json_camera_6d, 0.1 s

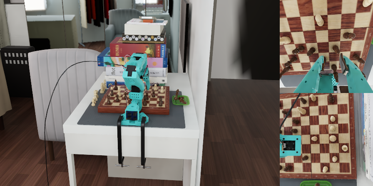R 20 -21 1261, 6 78 62, 99 3 -14, 21. Camera 492, -1 -94 -34
{"arm": {"position": [0.020, -0.021, 1.261], "rotation": [0.128, -0.623, 0.772, 0.990, 0.032, -0.138], "gripper": 0.021}}

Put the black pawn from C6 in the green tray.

{"arm": {"position": [0.034, -0.016, 1.259], "rotation": [0.229, -0.659, 0.717, 0.968, 0.078, -0.237], "gripper": 0.022}}
